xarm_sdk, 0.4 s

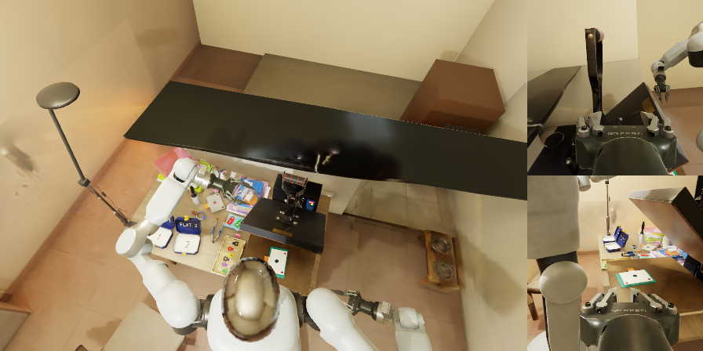R 89 -324 273, 42 80 -42, 89 -46 1, 23. L 444 12 499, -27 -93 -27, -95 30 -10, 71. Camera -101 -20 1455, 56 -2 -83, -2 -100 1
right.set_servo_cartesian([88.8, -324.4, 272.7, 179.2, -65.0, 63.2])
right.set_gripper_position(193)
left.set_servo_cartesian([444.1, 12.3, 499.3, -159.6, -73.5, -127.3])
left.set_gripper_position(593)

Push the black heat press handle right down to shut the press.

right.set_servo_cartesian([88.9, -324.3, 272.7, 179.5, -65.0, 62.9])
right.set_gripper_position(200)
left.set_servo_cartesian([453.5, -14.8, 542.1, -153.4, -74.4, -134.3])
left.set_gripper_position(601)
